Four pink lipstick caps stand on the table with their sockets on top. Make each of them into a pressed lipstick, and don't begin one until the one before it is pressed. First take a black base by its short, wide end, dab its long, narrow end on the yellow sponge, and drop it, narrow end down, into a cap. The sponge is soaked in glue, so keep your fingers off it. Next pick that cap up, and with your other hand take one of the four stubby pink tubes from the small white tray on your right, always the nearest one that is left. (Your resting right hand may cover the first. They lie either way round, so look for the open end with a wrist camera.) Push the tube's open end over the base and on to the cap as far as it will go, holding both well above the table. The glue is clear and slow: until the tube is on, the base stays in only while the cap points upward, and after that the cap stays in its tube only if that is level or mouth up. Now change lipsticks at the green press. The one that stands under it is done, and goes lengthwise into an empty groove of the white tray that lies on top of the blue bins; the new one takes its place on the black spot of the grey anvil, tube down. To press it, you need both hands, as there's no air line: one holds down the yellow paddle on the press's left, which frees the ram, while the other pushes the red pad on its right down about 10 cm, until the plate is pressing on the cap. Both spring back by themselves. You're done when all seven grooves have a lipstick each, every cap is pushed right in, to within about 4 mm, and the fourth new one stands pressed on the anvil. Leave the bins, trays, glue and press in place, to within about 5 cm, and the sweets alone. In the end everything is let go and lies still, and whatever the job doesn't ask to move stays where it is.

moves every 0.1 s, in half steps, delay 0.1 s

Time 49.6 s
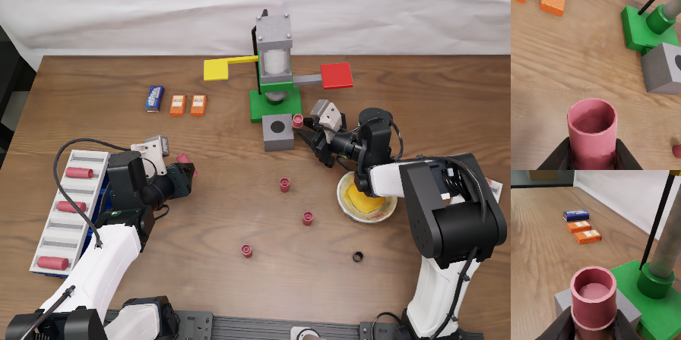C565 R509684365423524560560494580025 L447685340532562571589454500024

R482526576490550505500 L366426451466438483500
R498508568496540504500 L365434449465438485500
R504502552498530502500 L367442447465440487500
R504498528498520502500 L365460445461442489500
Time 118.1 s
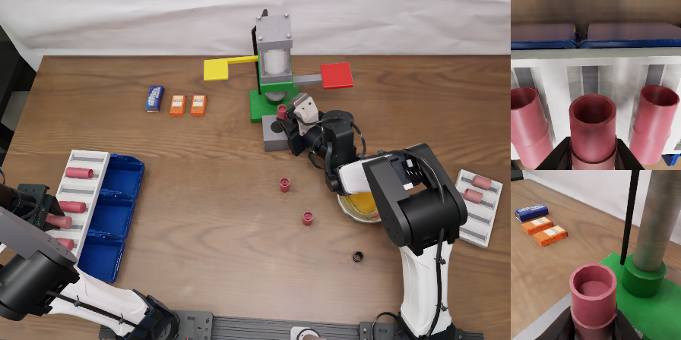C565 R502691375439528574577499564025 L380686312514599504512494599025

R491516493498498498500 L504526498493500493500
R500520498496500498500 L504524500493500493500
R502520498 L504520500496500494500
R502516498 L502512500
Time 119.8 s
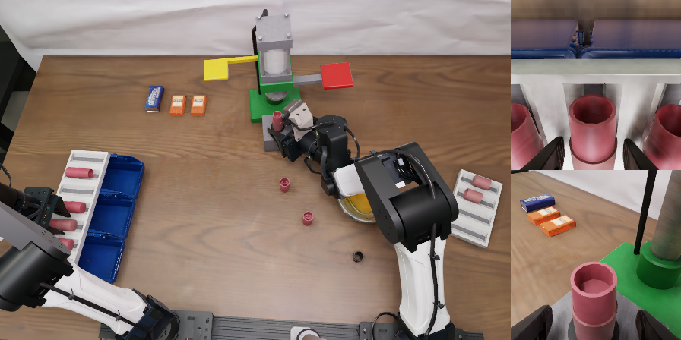C565 R500695373438530572576500565057 L380691312519598500511497599036

L504504498
L502504498
L502488500502500504500
L500472500507500509500
R513494489 L498440502514500519500
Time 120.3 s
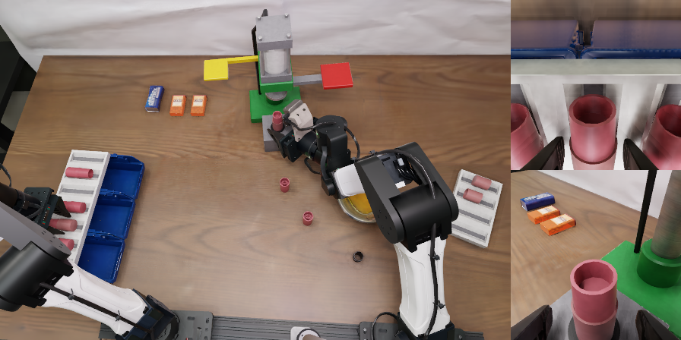C565 R500696373438531572576501565057 L380691312519598500511497599036

R526492478 L498408502522500528500
R541480457500502498500 L513384515531508536500
R554462445500504498500 L532378525533516537500
R552426450495510492500 L568396549533534533500
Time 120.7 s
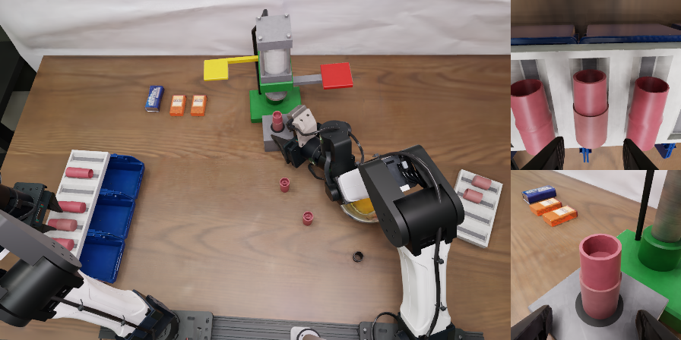C565 R503697368439533572576502564057 L380681313509599509513490599036

R545394460491516485500 L598414568530548530500
R542356475492524481500 L619424583530558528464
R547342486494530478500 L625426586530564528464
R552336498492534479460 L630426588530566528488
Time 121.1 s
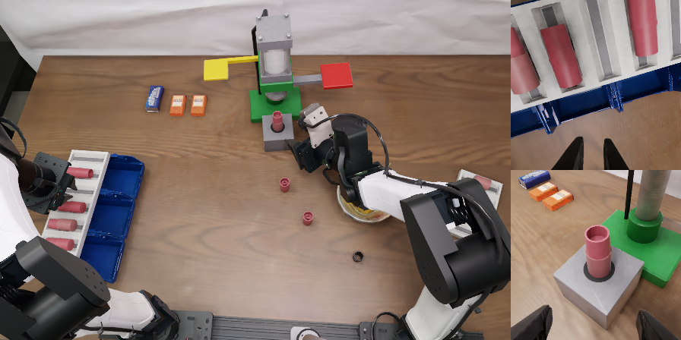C565 R511685359449551569582505557057 L396669325499597523540480589006

R552326504493536483460 L629426584530566526500
R555328514493538487464 L625422584532566527500
R558334521493538489482 L620410589534566529500
R555362540491534493500 L618398593539566531500
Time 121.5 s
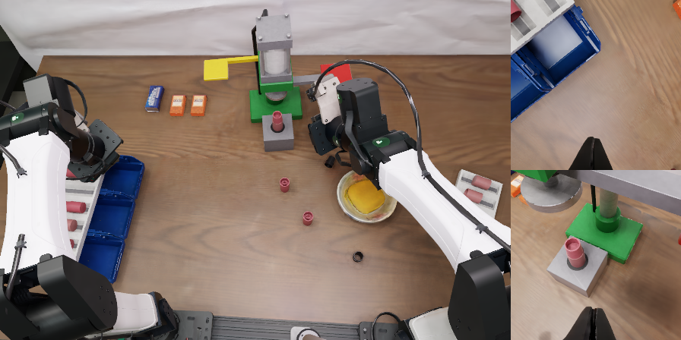C565 R520663357468568566590501543001 L419664340501594534572476565000

R553384554492532495500 L616402595539566531500
R550430574490528497500 L618416595534566529500
R547470581486526495500 L618424595532566529500
R538488569488520497500 L620426597534568529500
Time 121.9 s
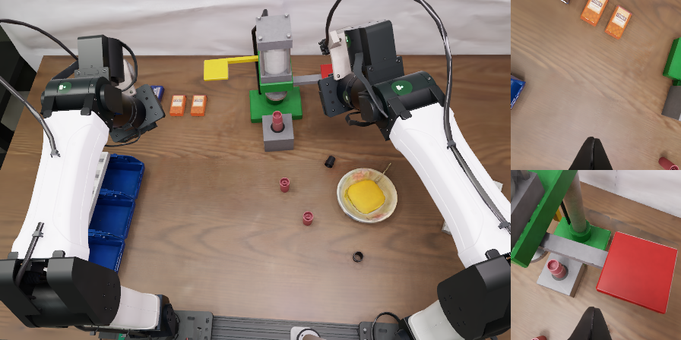C565 R526646363480575564595500530000 L441653356506588548592477531000

R528490554494514498500 L624428594536570529500
R519488535500510500500 L617436587536568529500
R512490521502506502500 L613440581534566527500
R509494513 L583448558528550524500
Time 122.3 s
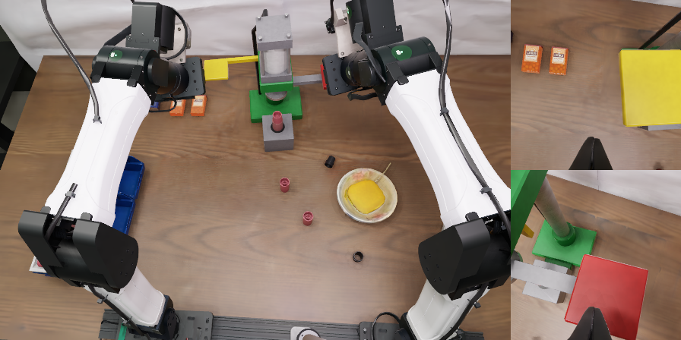C565 R529645370485578561597500524000 L462649372515582556599487493000

R509498511 L557450540524538518500
R509498511 L530452518519524511500
R509500511 L517452509517514507500
R507502509 L512456503514508503500
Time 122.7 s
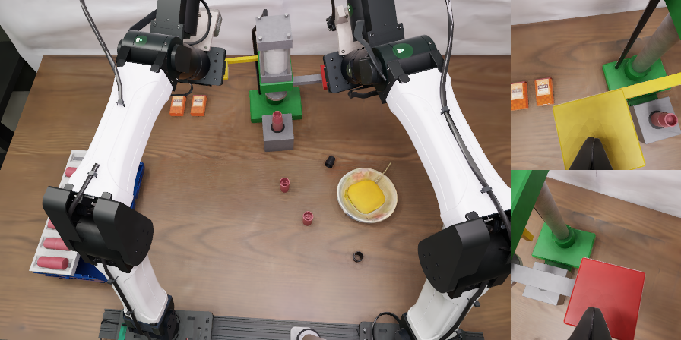C565 R530644371485578561597500523000 L470648378518580557597495475000

R504500506 L510456503514506501500
L510456501514506501500
L510456501514506501500
L508460499512504499500
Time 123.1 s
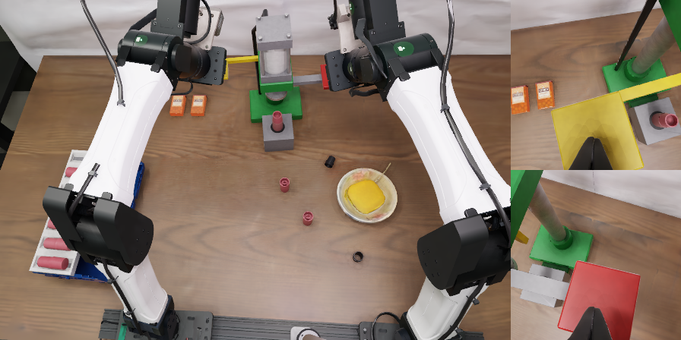C565 R530644372486578561597500522000 L471648379519579558596497473000

L504468498508502499500
L500474496506500500500
L500480496
L498486494
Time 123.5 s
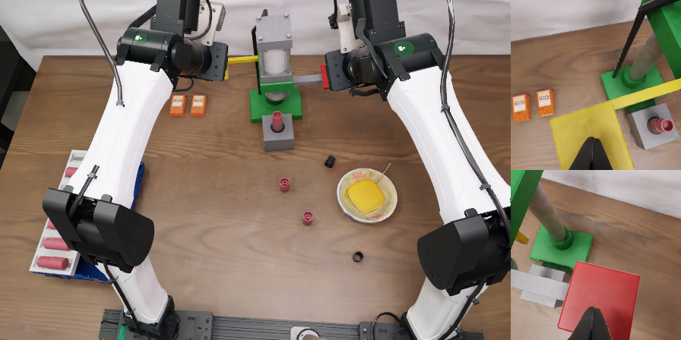C565 R530644372486578561597500522000 L472645379520577561596498472000

L498488494
L498488494
L498490496
L500496496
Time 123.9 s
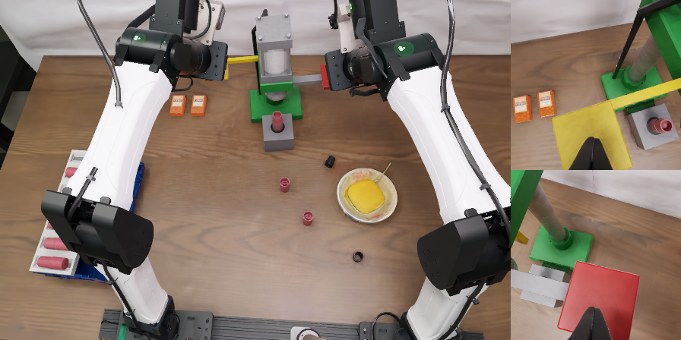C565 R530644372486578561597500522000 L471643379520576561596498472000

hold
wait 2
L502518500
L504534500
L508564499
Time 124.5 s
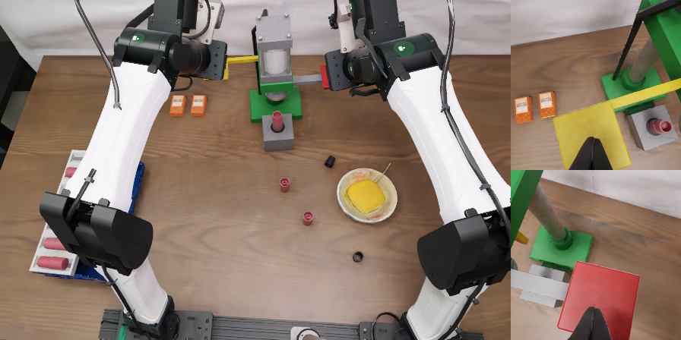C565 R530644372486578561597500522000 L472643379520575563596498472000

L510594495494500500500
L508600495490500501500
L505592492490498501500
R500516500498500498500 L505570492492498501500
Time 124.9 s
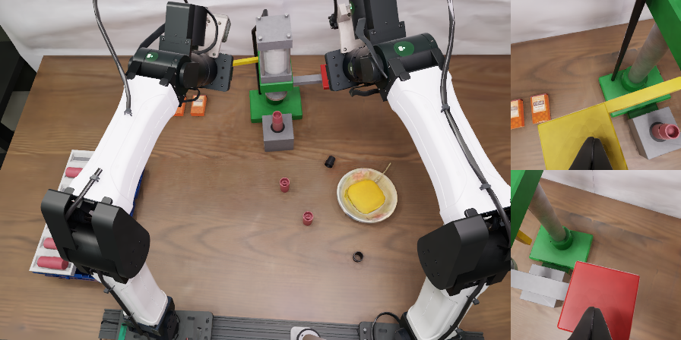C565 R530644372486578561597500522000 L473652380521574564596498471000

R500530500494500496500 L505560492492498501500
R498564500486500495500 L503548492492498501500
R498598500479500494500 L501544492494498500500
R498622498473500492500 L501538492494498500500
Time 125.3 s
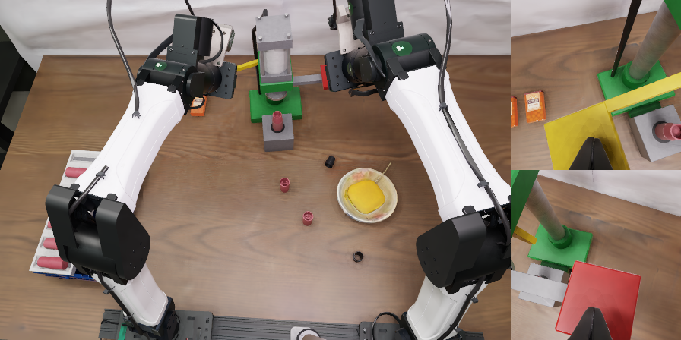C565 R530647372486579560597500522000 L474657380520575564596499471000

R498630498471500492500 L499536492492498501500
R500626494469500492500 L499532492492498499500
R499636492465500491500 L499530492492498499500
R499630488465500491500 L499530492492498499500
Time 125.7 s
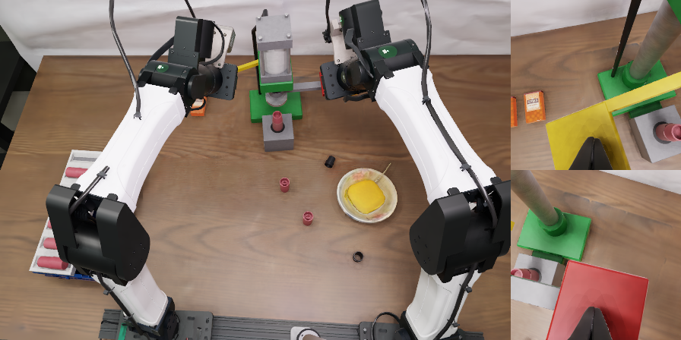C565 R530658374488584553598500522000 L474658380520574564596499471000

R501616484465500491500 L499532492492498501500
R501592484471500492500 L500528494494500500500
R499576486477500494500 L500520496
R499566486484500495500 L502512500
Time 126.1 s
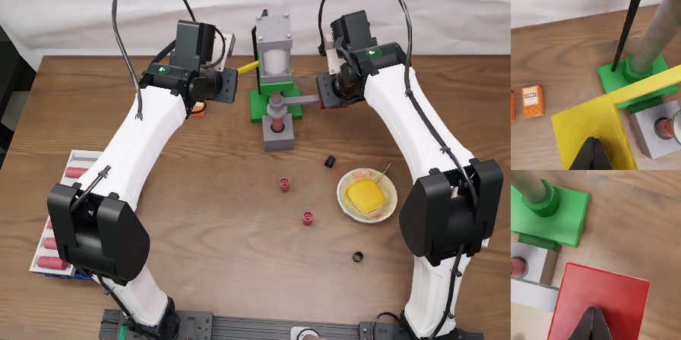C565 R530669374490589544598500522000 L474660379520576562596498472000

R499564486486500495500 L502510498
R501564482484500495500 L502510498
R501564482484498495500 L502510500
R501564482484498495500 L500510500
R501564482484500495500 L500510498
R501564482484500495500 L500510500
R501564482484500495500 L500510500
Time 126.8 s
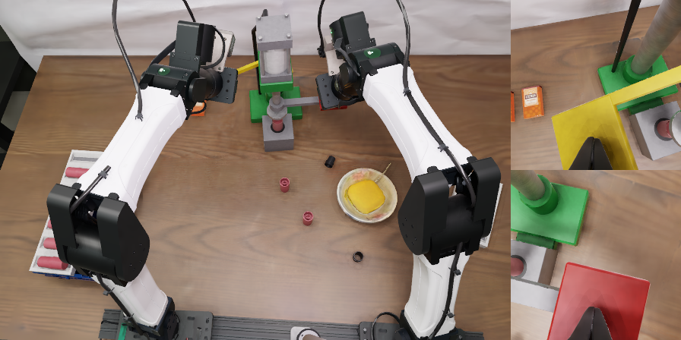C565 R530671374490590543598500522000 L474660379520575563596498472000

R501558482486498495500 L500510500
R501540484490498497500 L500508500
R501528486492500497500 L500508500
R501526486492500497500 L500508500
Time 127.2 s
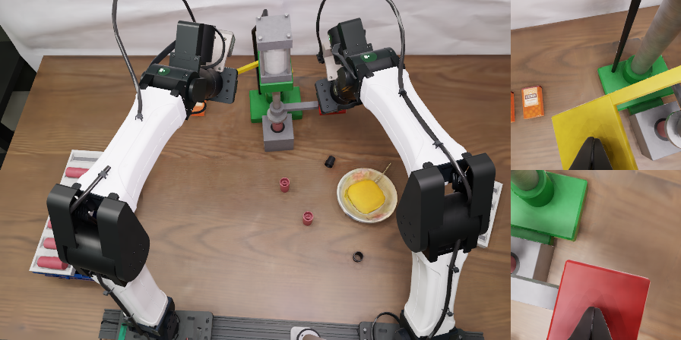C565 R530675374491591541598500522000 L474660379520575563596498472000

R501526486492500497500 L500508500
R503526486492500497500 L500508500
R503526486492500497500 L500508500
R503526486492500497500 L500508500
R503526486492500497500 L500508500
R503526486492500497500 L500508500
R503526486492500497500 L500506500
R503526486492500497500 L500506500
R503536486492500497500 L500506500
R501546486492500497500 L500506500
R501556486490500497500 L500506500
R503562486490500497500 L500506500
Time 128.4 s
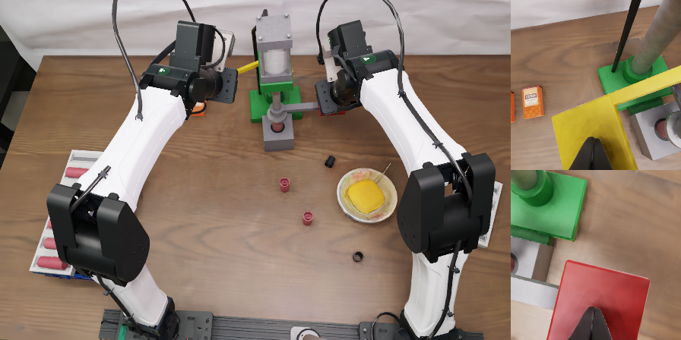C565 R530676374491591541598500522000 L474660379520575563596498472000

R503566486490500497500 L500506500
R503568486488500497500 L500506500
R503564486486500495500 L500506500
R503564484484500495500 L500506500
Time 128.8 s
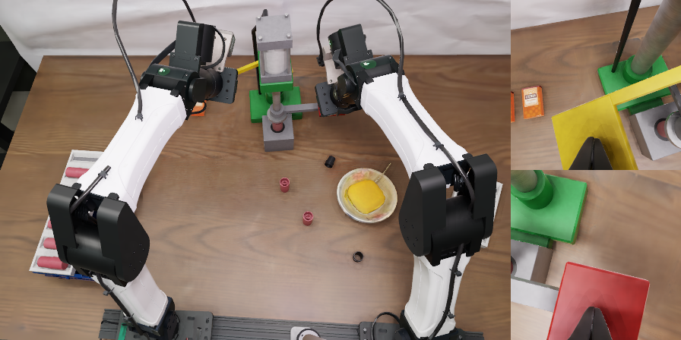C565 R530677374490590544598500522000 L474660379520575563596498472000

R501552484486500495500 L500506500
R503540484490500497500 L500506500
R503496484498500498500 L500506500
R503456482506500500500 L500506500
R503412484514500503500 L500506500
R505374486522500504500 L500506500
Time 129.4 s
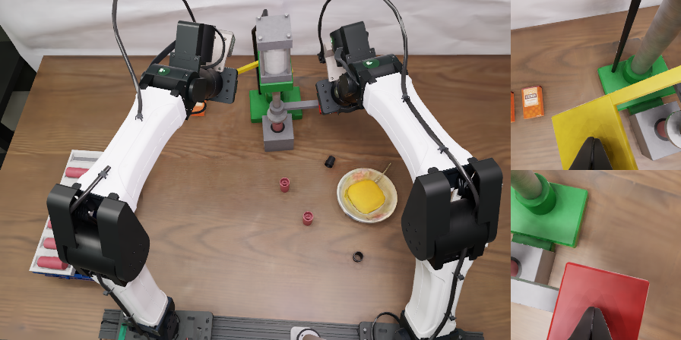C565 R530673374490588546598500522000 L474660379520575563596498472000

R504338480531498506500 L500504500
R502308480541496509500 L500500500
R504334454537486509540 L494472500
R508378427531476508540 L488444501
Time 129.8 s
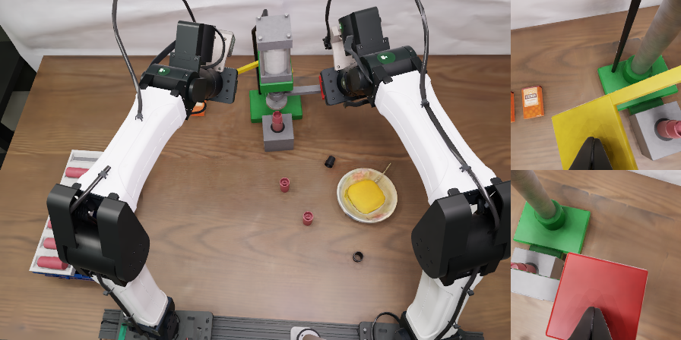C565 R531656372487582555597500522008 L474660379519576562596499472000

R516444396520464504535 L486406495
R519484384516458505513 L488370495512506495500
R512494379521452506506 L502360478525520488540
R504492377527446510500 L517364459533532483540
